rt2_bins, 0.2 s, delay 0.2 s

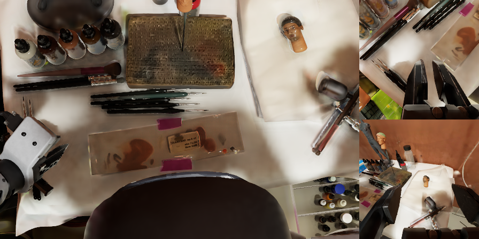R 170 -281 199, 88 39 -28, 38 -92 -8, 80. L 185 196 53, 45 -47 -76, -72 -70 0, 13. Camera 92 11 719, 16 -2 -99, -11 -99 0

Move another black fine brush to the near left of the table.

0 128 128 128 128 128 128 0 145 115 124 127 127 80 216
